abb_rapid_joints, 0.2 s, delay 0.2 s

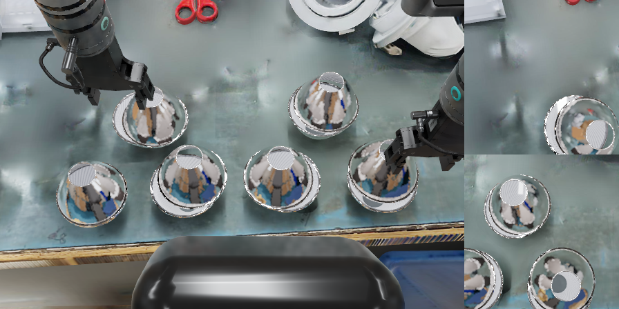R joints 72 46 -124 -102 -72 -94 236, 298 -208 156, 8 2 -100, 7 -100 -2, 53. L joints -79 -77 105 74 102 113 -227, 389 145 158, 13 -3 -99, -12 -99 1, 54. Camera -8 3 731, 48 0 -88, 0 -100 -1
T_ROB_R: MoveAbsJ [72.0,46.0,-124.1,-101.7,-71.5,-93.8,236.0], vmax, fine, tool0;
T_ROB_R: g_MoveTo 53.0;
T_ROB_L: MoveAbsJ [-78.9,-76.6,104.7,74.1,102.3,112.9,-227.0], vmax, fine, tool0;
T_ROB_L: g_MoveTo 53.9;

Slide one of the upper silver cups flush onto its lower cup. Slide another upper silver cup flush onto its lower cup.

T_ROB_R: MoveAbsJ [76.0,50.9,-126.8,-96.0,-71.9,-96.3,236.3], vmax, fine, tool0;
T_ROB_R: g_MoveTo 52.8;
T_ROB_L: MoveAbsJ [-83.4,-77.4,110.7,68.8,99.0,110.3,-227.8], vmax, fine, tool0;
T_ROB_L: g_MoveTo 53.2;
